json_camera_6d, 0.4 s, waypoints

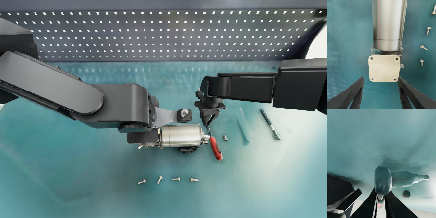R 176 57 601, -1 86 52, 97 -12 22, 11. L -38 47 403, 10 29 95, 5 95 -29, 54. Base. Camera 578, 0 -51 -86
{"right": {"position": [0.176, 0.057, 0.601], "rotation": [-0.248, -0.503, 0.828, 0.969, -0.123, 0.216], "gripper": 0.011}, "left": {"position": [-0.038, 0.047, 0.403], "rotation": [0.994, -0.075, -0.077, 0.049, 0.955, -0.293], "gripper": 0.054}, "base": [0.000, 0.000, 0.000]}

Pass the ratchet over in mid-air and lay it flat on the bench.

{"right": {"position": [0.194, -0.065, 0.595], "rotation": [-0.102, -0.685, 0.721, 0.902, 0.243, 0.358], "gripper": 0.000}, "left": {"position": [0.014, -0.005, 0.390], "rotation": [0.971, -0.080, -0.224, 0.087, 0.996, 0.024], "gripper": 0.055}, "base": [0.000, 0.000, 0.000]}
